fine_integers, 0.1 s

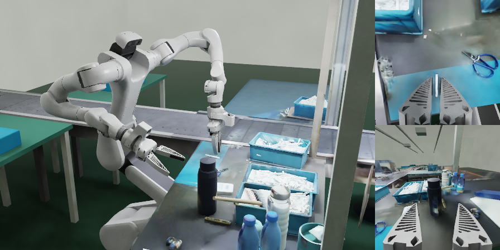R 214 -248 177, 93 3 -37, 1 -100 -4, 119. L 193 244 40, 7 0 -100, 0 -100 0, 24. Base. Camera 849 -1391 824, -42 84 -34, 89 45 0
21408,-24758,17662,-25629,203,-17432,11863,19279,24429,3977,-31380,58,-1069,2428,0,0,0

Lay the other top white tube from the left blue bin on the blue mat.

21403,-24758,17641,-25627,203,-17436,11863,20437,24962,7145,-31395,103,-1204,2484,-4,2,2
